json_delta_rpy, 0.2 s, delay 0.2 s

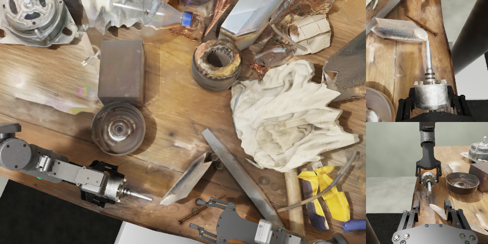R 189 13 141, -4 100 -9, 100 5 0, 43. L 177 211 80, 3 -70 -72, -100 -6 1, 53. Camera 180 46 1026, 20 8 -98, 36 -93 0

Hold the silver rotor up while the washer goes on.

{"right": {"grip": 0.60}, "left": {"position": {"x": 0.1, "y": 1.2, "z": -3.5}, "rotation": {"roll": 2.0, "pitch": -0.1, "yaw": 0.0}, "grip": 0.45}}
